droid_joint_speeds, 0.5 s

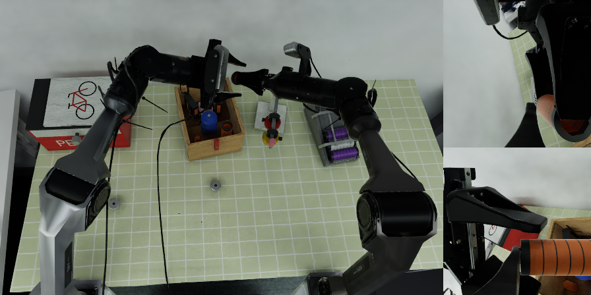R joints -1 103 -80 78 56 -50, 457 -122 278, 47 80 -36, 43 -57 -70, 84. L joints -27 127 -129 -54 62 107, 445 -88 295, 17 -87 -47, -79 17 -59, 59. Camera -1 -7 909, 41 -6 -91, -5 -100 4

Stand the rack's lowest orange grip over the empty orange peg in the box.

[0.00, 0.00, 0.00, 0.00, 0.00, 0.00, 0.30, 0.00, -0.01, 0.02, -0.01, -0.01, 0.01, 0.79]
